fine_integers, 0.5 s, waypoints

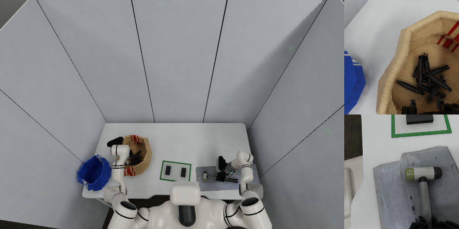R 289 -239 18, -8 36 -93, 98 -16 -15, 13. L 390 359 151, 20 9 -98, 44 -90 0, 39. Camera -104 41 1459, 54 1 -84, -2 -100 -3
28920,-23902,1815,-21539,-17771,-2456,1310,38975,35887,15110,-29975,-6922,-3369,3859

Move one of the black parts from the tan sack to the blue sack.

28908,-23880,1817,-21539,-17865,-2520,0,40221,35467,11309,-26025,-15699,-4182,2890
